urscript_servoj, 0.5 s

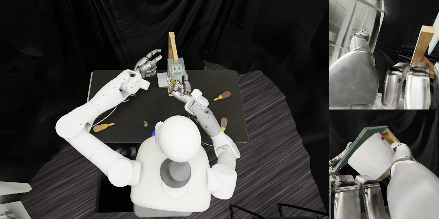R joints 36 -25 51 103 90 -23 -1, 544 13 410, 85 16 50, 18 -98 1, 71, tips -51 -61 203, -49 -146 202, -17 -80 100, 3 -81 93, 21 -87 83. L joints 98 -60 -5 101 23 -14 -2, 564 105 515, 29 -91 30, 81 7 -59, 92, tips -49 53 200, -50 162 198, -13 80 100, 8 81 93, 26 87 83. Camera 1 43 1275, 35 2 -94, 9 -100 1
servoj([0.6334, -0.4446, 0.8880, 1.8003, 1.5734, -0.4062, -0.0105]) # right
rq_move(63) # right
set_thumb([-0.051, -0.061, 0.203]) # right
set_index([-0.049, -0.146, 0.202]) # right
set_middle([-0.017, -0.080, 0.100]) # right
set_ring([0.003, -0.081, 0.093]) # right
set_little([0.021, -0.087, 0.083]) # right
servoj([1.7144, -1.0523, -0.0907, 1.7632, 0.3995, -0.2449, -0.0368]) # left
rq_move(8) # left
set_thumb([-0.049, 0.053, 0.200]) # left
set_index([-0.050, 0.162, 0.198]) # left
set_middle([-0.013, 0.080, 0.100]) # left
set_ring([0.008, 0.081, 0.093]) # left
set_little([0.026, 0.087, 0.083]) # left

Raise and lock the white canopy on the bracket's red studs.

servoj([0.6311, -0.4470, 0.8892, 1.8012, 1.5772, -0.4083, -0.0178]) # right
rq_move(15) # right
set_thumb([-0.054, -0.053, 0.202]) # right
set_index([-0.051, -0.151, 0.201]) # right
rq_move(4) # left
set_thumb([-0.049, 0.054, 0.200]) # left
